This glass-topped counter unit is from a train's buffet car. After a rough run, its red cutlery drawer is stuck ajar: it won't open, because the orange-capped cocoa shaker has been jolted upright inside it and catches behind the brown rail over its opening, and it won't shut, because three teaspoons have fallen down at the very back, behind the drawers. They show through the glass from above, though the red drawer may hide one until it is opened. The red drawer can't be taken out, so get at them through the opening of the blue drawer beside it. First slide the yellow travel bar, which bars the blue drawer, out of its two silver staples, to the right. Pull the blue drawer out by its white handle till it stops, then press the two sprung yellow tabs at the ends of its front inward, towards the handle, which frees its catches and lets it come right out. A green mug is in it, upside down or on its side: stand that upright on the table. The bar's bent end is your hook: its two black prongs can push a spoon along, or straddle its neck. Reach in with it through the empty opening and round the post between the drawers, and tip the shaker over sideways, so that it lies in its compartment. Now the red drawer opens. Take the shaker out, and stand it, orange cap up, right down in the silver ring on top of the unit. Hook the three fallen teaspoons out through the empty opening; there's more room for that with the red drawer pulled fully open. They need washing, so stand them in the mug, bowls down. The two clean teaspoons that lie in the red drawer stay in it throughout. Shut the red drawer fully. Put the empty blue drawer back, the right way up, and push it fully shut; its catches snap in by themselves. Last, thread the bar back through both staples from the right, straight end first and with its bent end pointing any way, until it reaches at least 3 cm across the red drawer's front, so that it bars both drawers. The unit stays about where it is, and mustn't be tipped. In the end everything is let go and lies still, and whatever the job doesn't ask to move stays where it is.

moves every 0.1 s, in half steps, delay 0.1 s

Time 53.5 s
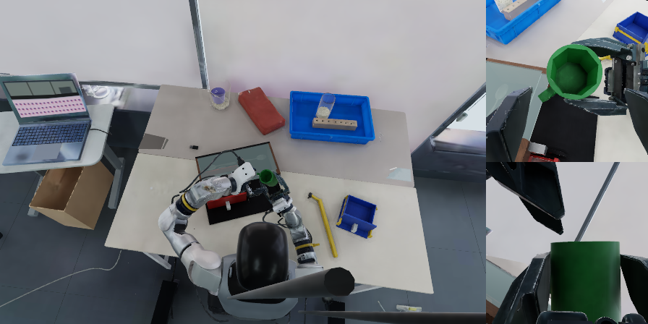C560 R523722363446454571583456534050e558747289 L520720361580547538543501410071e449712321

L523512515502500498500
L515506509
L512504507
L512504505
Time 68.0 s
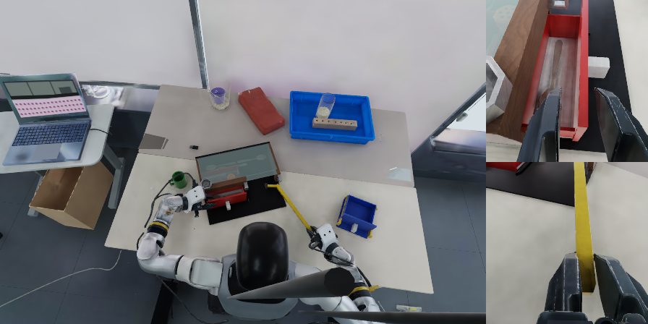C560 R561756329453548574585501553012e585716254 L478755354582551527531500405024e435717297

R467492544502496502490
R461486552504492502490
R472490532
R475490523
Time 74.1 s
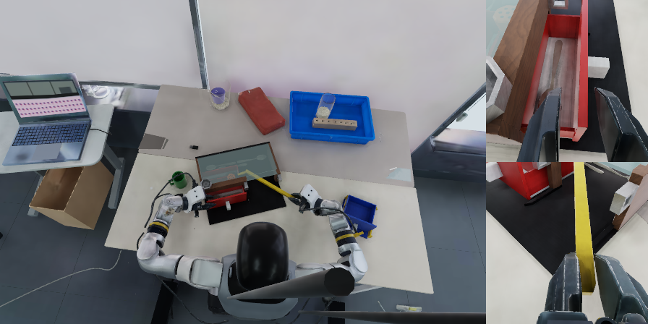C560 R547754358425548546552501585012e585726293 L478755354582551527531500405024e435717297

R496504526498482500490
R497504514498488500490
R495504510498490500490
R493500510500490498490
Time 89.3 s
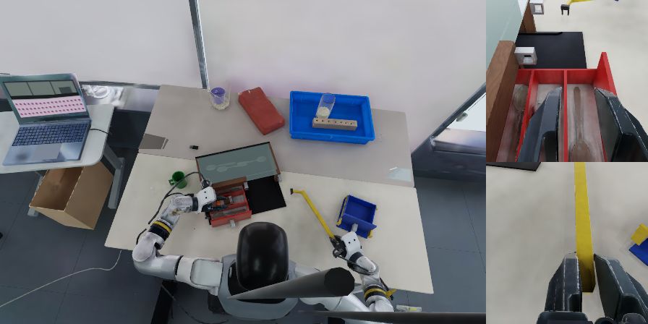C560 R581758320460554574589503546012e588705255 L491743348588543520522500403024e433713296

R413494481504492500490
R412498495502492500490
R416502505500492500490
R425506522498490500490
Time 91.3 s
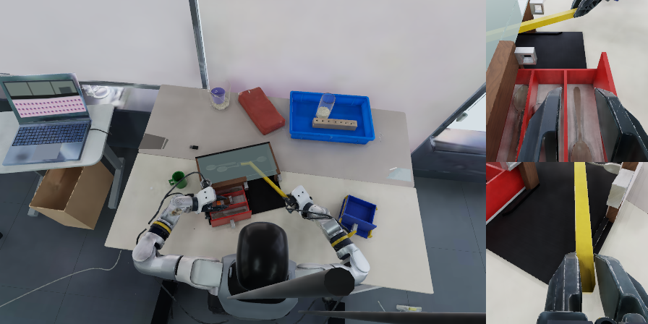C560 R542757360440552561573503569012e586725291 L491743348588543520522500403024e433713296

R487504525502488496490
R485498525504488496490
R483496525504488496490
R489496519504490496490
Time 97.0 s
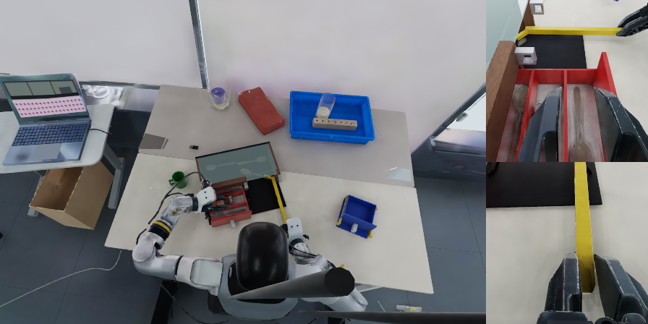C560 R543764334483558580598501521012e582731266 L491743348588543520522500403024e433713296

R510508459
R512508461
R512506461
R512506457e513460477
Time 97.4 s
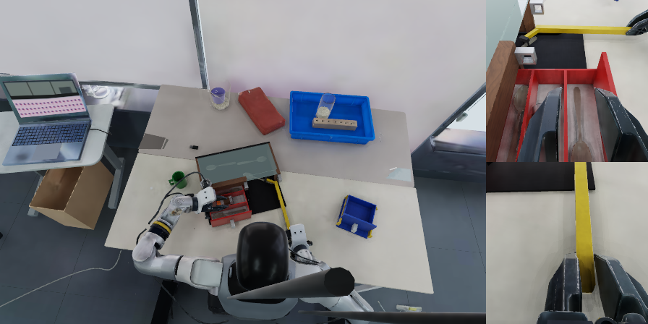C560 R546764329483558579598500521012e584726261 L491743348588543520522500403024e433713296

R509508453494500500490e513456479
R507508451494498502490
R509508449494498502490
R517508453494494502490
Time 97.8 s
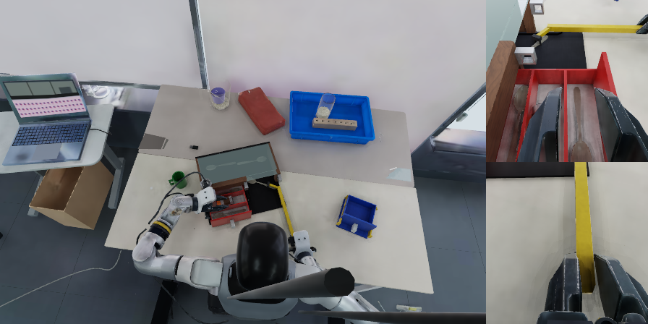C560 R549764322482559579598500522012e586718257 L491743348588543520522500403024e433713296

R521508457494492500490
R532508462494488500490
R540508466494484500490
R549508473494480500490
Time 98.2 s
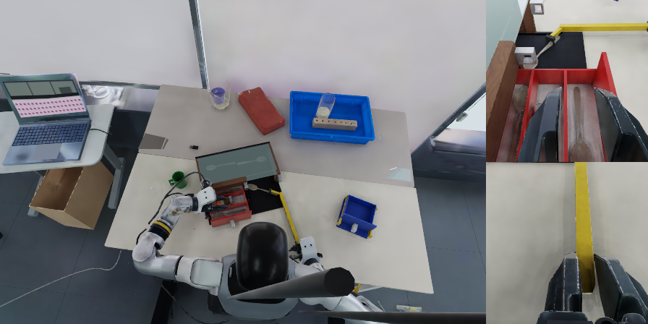C560 R554764317477559577596500529012e588709256 L491743348588543520522500403024e433713296

R555508479494480500490
R561508484492480500490
R563510486490478501490
R559510488488478499490
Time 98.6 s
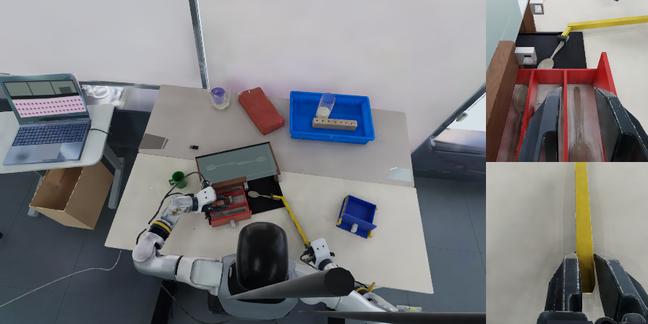C560 R562764316467560573591500542012e590702259 L491743348588543520522500403024e433713296

R555512489488480497490
R537514490488484497490
R525516488488486497490
R507516488488490497490
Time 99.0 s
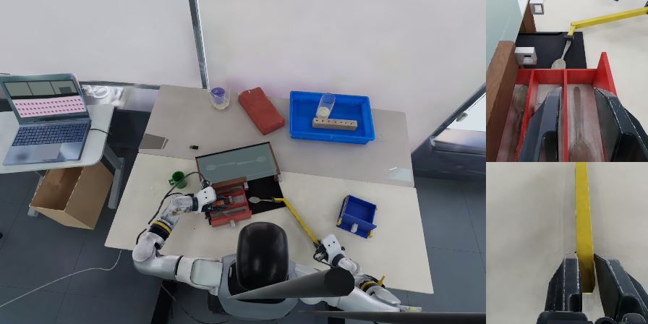C560 R569763318458561567584499554012e591699263 L491743348588543520522500403024e433713296

R497518484486492497490
R489518483488494499490
R483518483488494499490
R489514481496496504490
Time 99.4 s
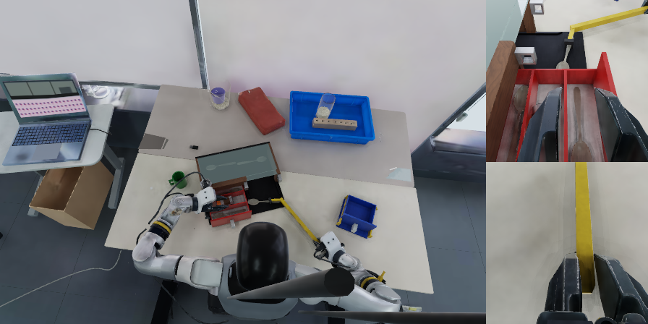C560 R568763319455563563581499559012e591699264 L491743348588543520522500403024e433713296

R495508478503498510490
R503500478502504508490
R505492480498506504490
R509486483496510500490
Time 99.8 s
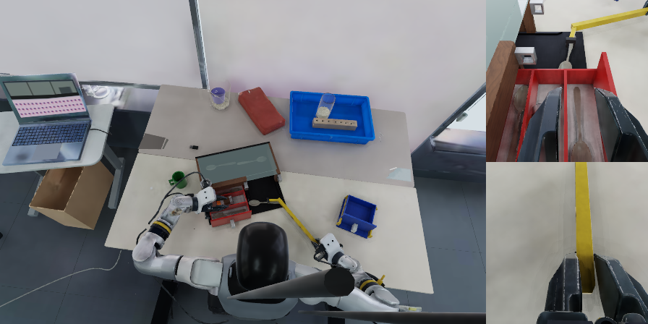C560 R567763318451559564580500560012e591701263 L491743348588543520522500403024e433713296

R512480493498514502490
R522482501500518502490
R530488504500522502490
R543494512498522502490
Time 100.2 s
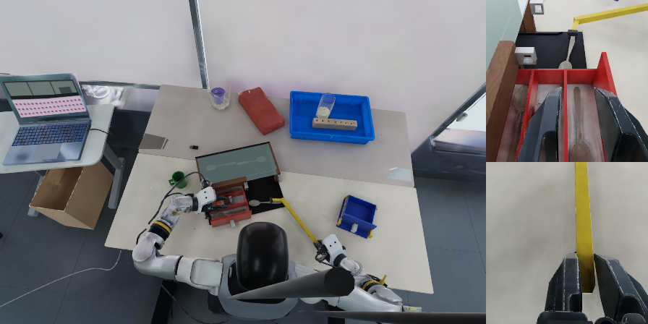C560 R569759317456559567584500555012e591696263 L491743348588543520522500403024e433713296

R553498513496520502490
R563502516496516500490
R561504514496512500490
R555508511494510500490
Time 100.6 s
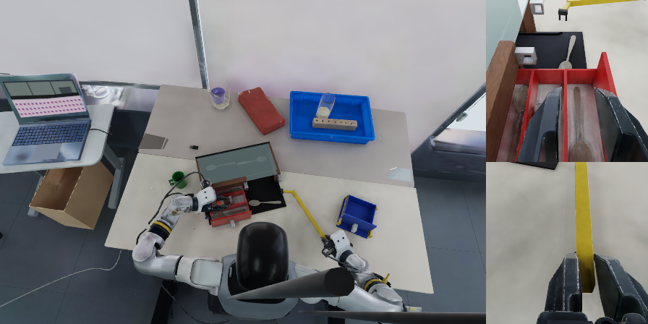C560 R576758322460557571587500549012e591696263 L491743348588543520522500403024e433713296

R548514501492508500490
R542514498492506498490
R536512496492506498490
R532514492492506498490
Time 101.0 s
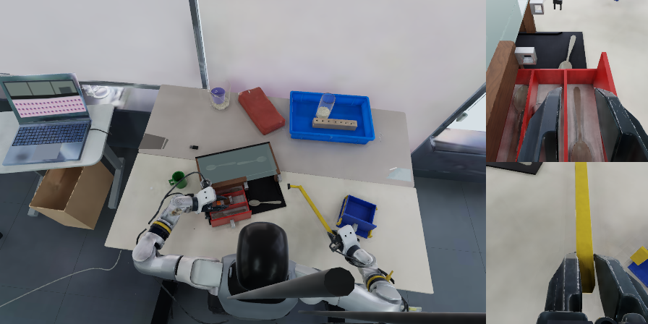C560 R582757325461557572588500548012e591698265 L491743348588543520522500403024e433713296

R530512494492506500490
R528510494494506500490
R530512492494508500490
R528510494494506500490
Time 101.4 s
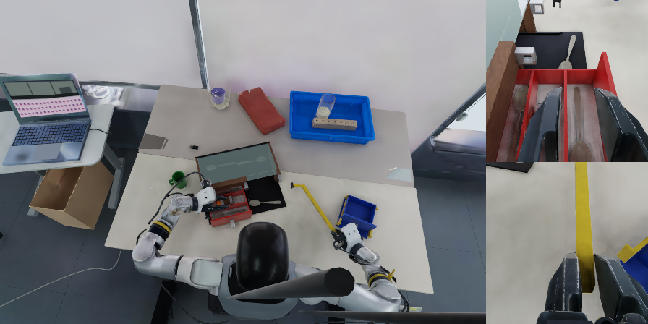C560 R585757327461558572588500548012e592699266 L491743348588543520522500403024e433713296

R523512491494506500490
R517512487494506500490
R513512487494506500490
R513510487494506498490
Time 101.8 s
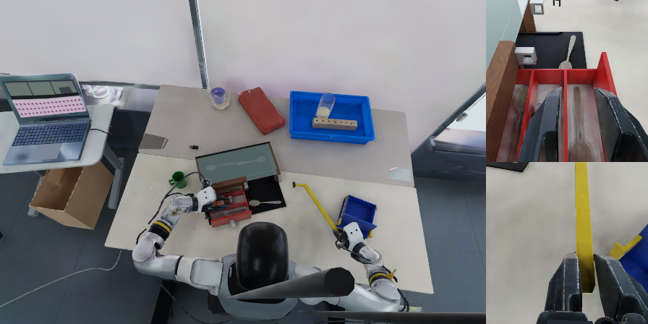C560 R586757327461558571588500548012e592700266 L491743348588543520522500403024e433713296

R513510487494506498490
R513508489496506498490
R508502498
R506502498
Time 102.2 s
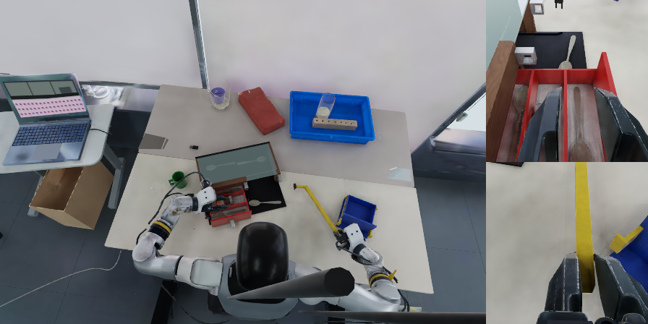C560 R587758326462559571588501547012e592700266 L491743348588543520522500403024e433713296

R504502498
hold
hold
hold
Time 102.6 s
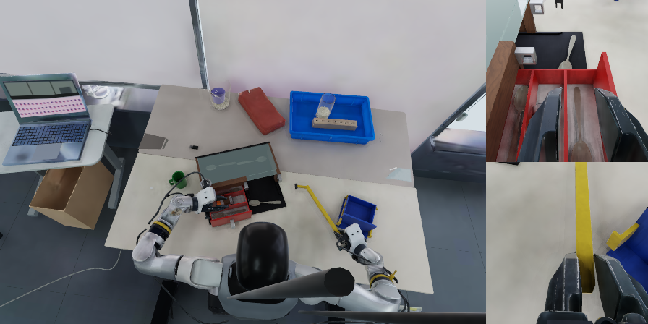C560 R588758326463560571589501546012e592700266 L491743348588543520522500403024e434712296

hold
L514494503495502514500
L526490506490504531500
L551504507486506539500
L560532504482506541500
L546536501486504531500
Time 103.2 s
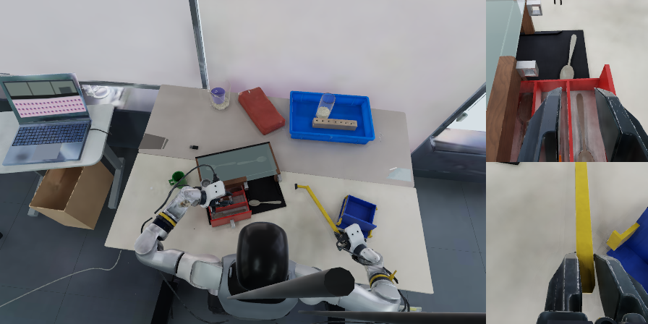C560 R588758326463560571589501546012e592700266 L498740350582556516518501402024e436710303

L542544504486504535500
L549542511488504539500
L545532509492506533500
L537540512492502535500
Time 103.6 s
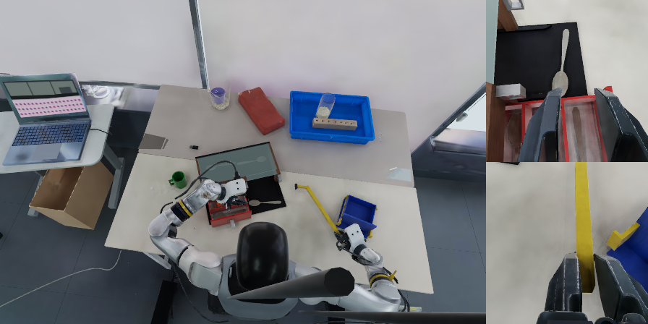C560 R588758326462560571589501546012e592700266 L510745351569572507512499401024e446711317

L547538517494502536500
L547528513496504530500
L533540518496500532500
L539546520498502532500
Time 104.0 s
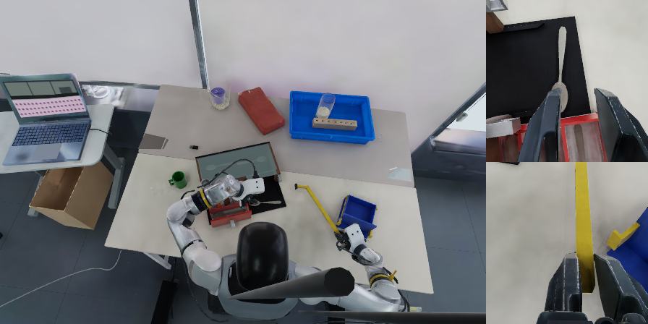C560 R588758326462560571589501546012e592700266 L518749353558582503509498400024e456711326

L551544521500506532500
L527530516499502522500
L513528517501500516500
L515528515503500512500
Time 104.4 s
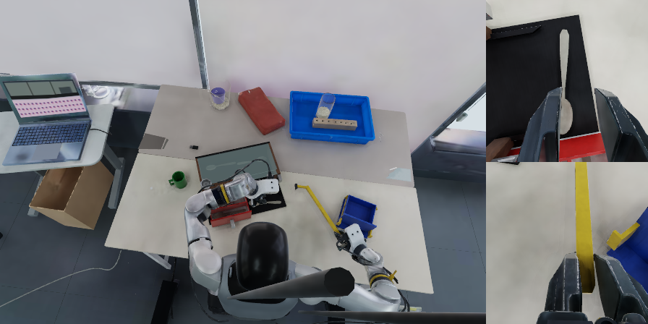C560 R588758326462560571589501546012e592700266 L525756355545589500507497400024e469710331

L525526513505504510500
L519522513505504510500
L515516513504502508500
L513512511504502508500
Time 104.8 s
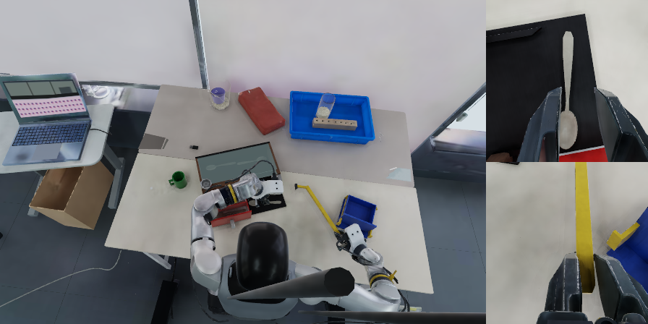C560 R588758326462560571589501546012e592700266 L528761355541591499505497400024e474711332

L511510511504502506500
L511510511504504506500
L511510509504504506500
L510510507504504506500
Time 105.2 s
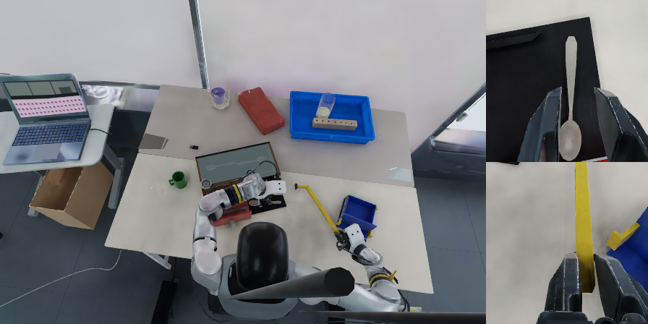C560 R588758326462560571589501546012e592700266 L531763356539592499504497400024e478711332

L506504508504502506500
L504500508504502504500
L500498506
L500498506
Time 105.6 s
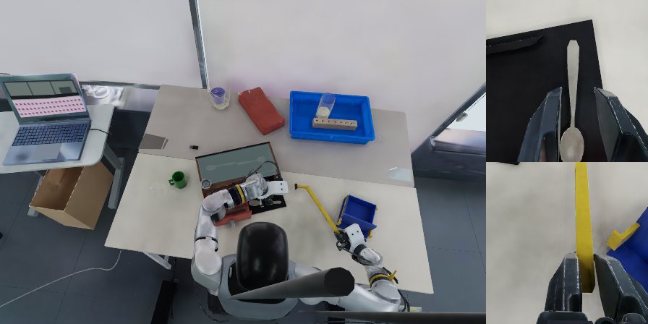C560 R588758326462560571589501546012e592700266 L531764357537593499505497400024e480711332

L502496504
L502496504
hold
hold
hold
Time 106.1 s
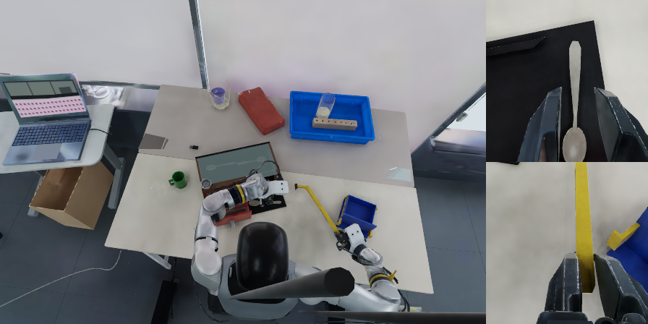C560 R588758326462560571589501546012e592700266 L531764357537593500504499400024e480711332

hold
L500510500
L502522500
L504526502
L502526502
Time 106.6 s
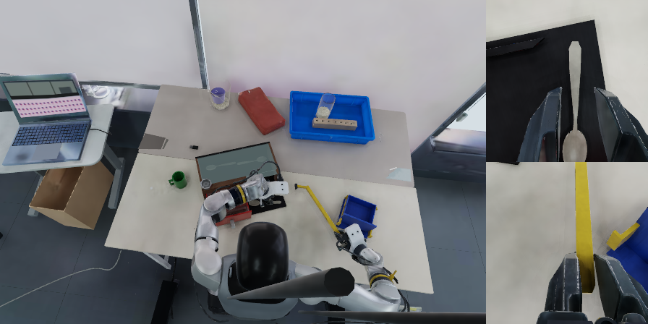C560 R588758326462560571589501546012e592700266 L532766357537593500503499400024e481712332

L500522502
L500522500
L502520500
L500520500500498500500
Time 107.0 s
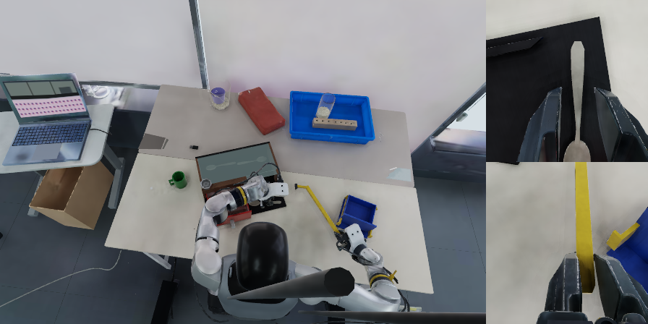C560 R588758326463560571589501546012e592700266 L532769357537593500503499400024e482714331

L500518500
L500512500
L500506500
L498504498
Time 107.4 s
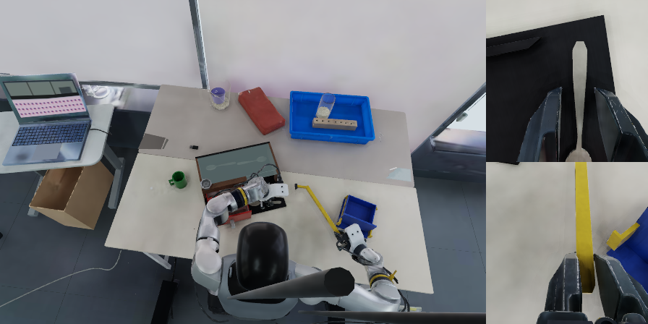C560 R588758326463560571589501546012e592700266 L533771358537593501504499400024e482715331

L498504498
L498504498
L498504498
L498504498
L498504498
L498504498
L498504498
L498504498
L498504498
L498504498
L498504498500498500475
L498504498500498500475
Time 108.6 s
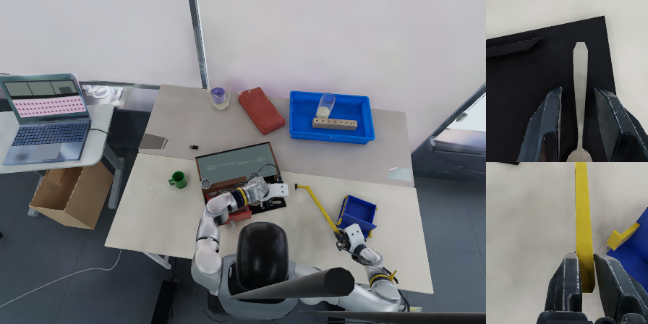C560 R588758326463560571589501546012e592700266 L533771358537593502504500400018e482715331

L500504492496500500488
L502502492496500500491
L500492492496500500491
L500480494496500500491
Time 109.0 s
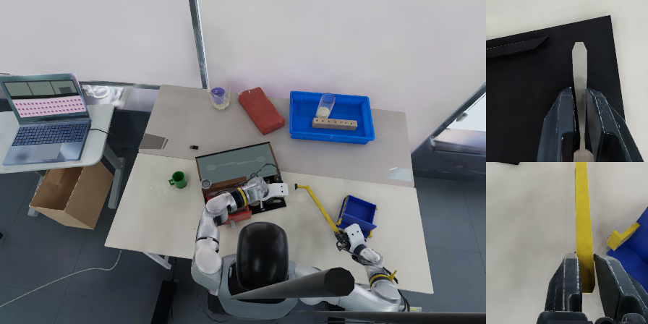C560 R588758326463560571589501546012e592700266 L532771358537593503504501400009e482714331

L502448496
L502416504
L508392508
L508390506
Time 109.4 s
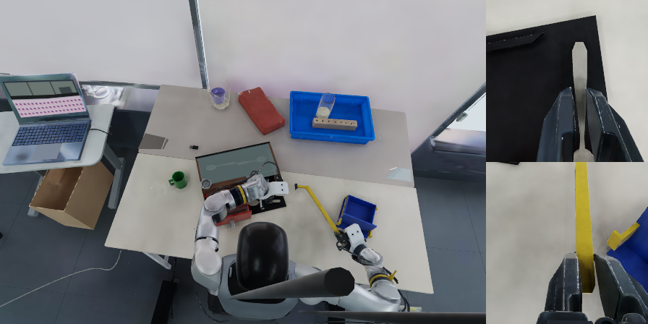C560 R588758326463560571589501546012e592700266 L531764357535594500505498400009e481711332

L508426506
L506458506
L506480506
L507480510506502496491
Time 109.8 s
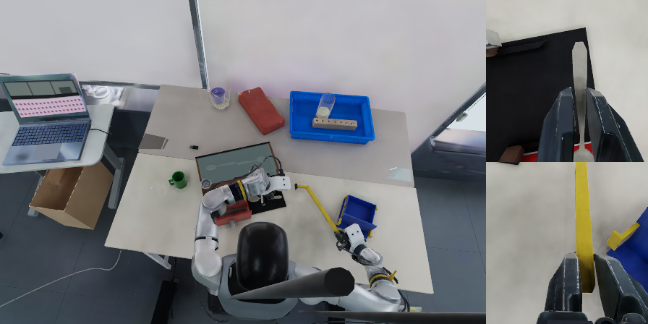C560 R588758326463560571589501546012e592700266 L531754356535594499505497400009e481705333

L507482512506500496491
L507482512506500496491
L507486510
L504490506
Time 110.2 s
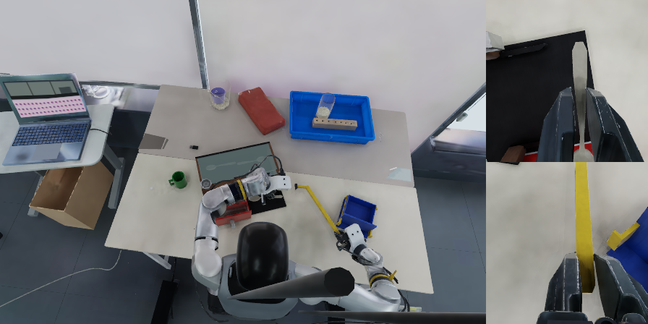C560 R588758326463560571589501546012e592700266 L532753357536593500504498400009e481704333

L502496504
hold
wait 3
L487474511506500492491
L473448520511500483491
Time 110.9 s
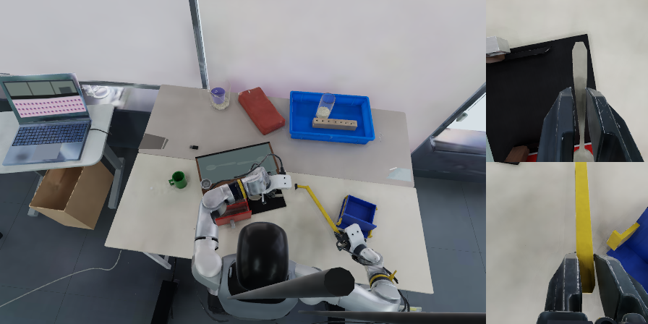C560 R588758326463560571589501546012e592700266 L532752358537593501505499400009e480704333

L465430524515500479491
L484452509509502483491
R496500498 L483454509509502483491
R494500494 L479444513511502479491
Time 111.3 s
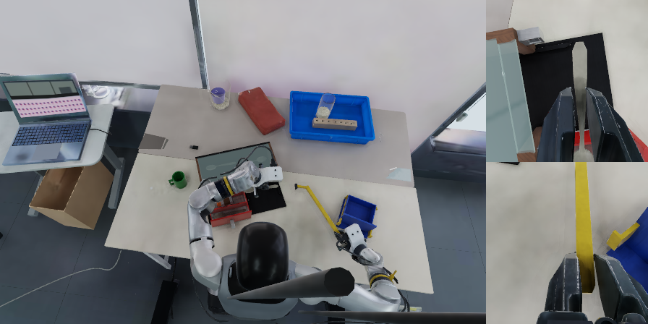C560 R588758326463560571589501546012e592700266 L527742362546588509507506400009e471701332

R490498495498498500490 L467432520513500475491
R490494499 L483454509507502484491
R482494495 L483454509509502483491
R475494489500496500490 L479446513511502481491
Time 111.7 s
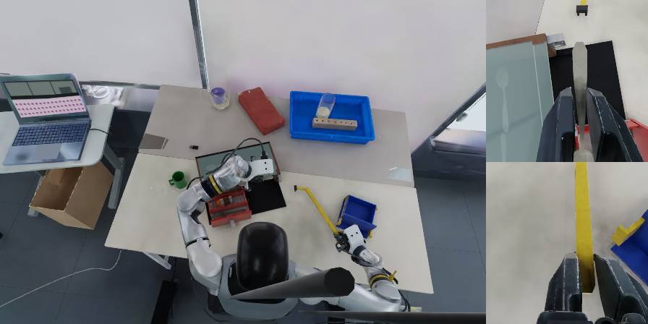C560 R587759324463561570589502546012e592698265 L522732366556582515509512401009e463698330

R465494486500494500490 L469430520515502475491
R474492496502494500490 L481452513509502481491
R467492492504494502490 L481454511509502481491
R459494486 L475446516511500479491
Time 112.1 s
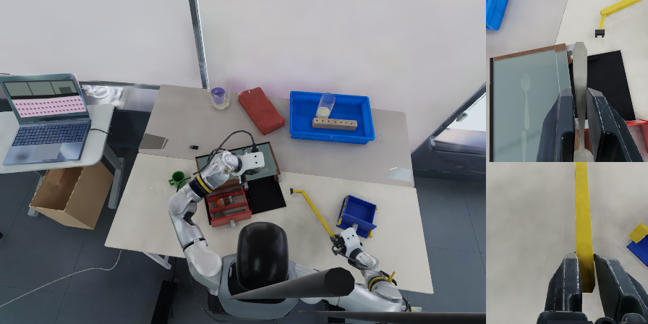C560 R583758322462561569588502547012e591696265 L517723369564574521511519402009e458697328

R447496477500496502490 L463432524513498477491
R461494486 L477452515509500483491
R457494492 L471456518509498481491
R451496493502498500490 L461448520511494477491
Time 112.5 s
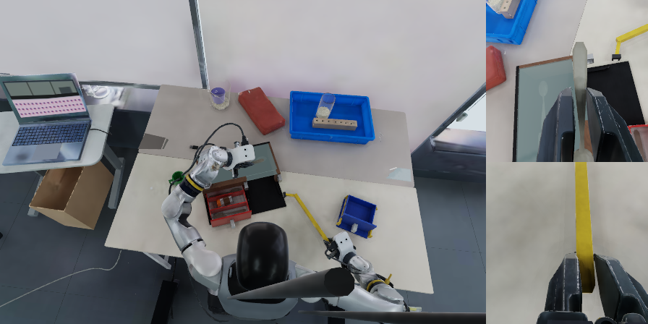C560 R577758319461561568587502548012e591694263 L513713373571565527514524404009e454696326

R443500485 L455444523513492475491
R436500496500494502490 L445458521510484473491
R430500508502494502490 L435472520510476469491
R431504522498492502490 L427490518508468469491
